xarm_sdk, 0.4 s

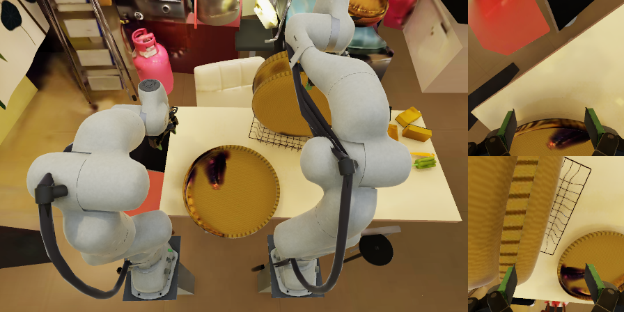R 560 -308 414, 0 1 -100, -99 -13 0, 88. L 445 245 177, 2 4 -100, 82 -57 -1, 87. Camera -191 -16 1193, 48 -2 -88, -2 -100 2
right.set_servo_cartesian([560.1, -307.9, 414.0, 179.9, 0.6, -82.6])
right.set_gripper_position(850)
left.set_servo_cartesian([444.6, 244.7, 176.6, -179.4, -2.6, 55.4])
left.set_gripper_position(847)

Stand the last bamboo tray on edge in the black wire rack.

right.set_servo_cartesian([531.7, -282.0, 409.7, 176.7, 0.1, -66.1])
left.set_servo_cartesian([466.2, 280.0, 214.4, -179.8, 0.0, 54.6])
left.set_gripper_position(848)
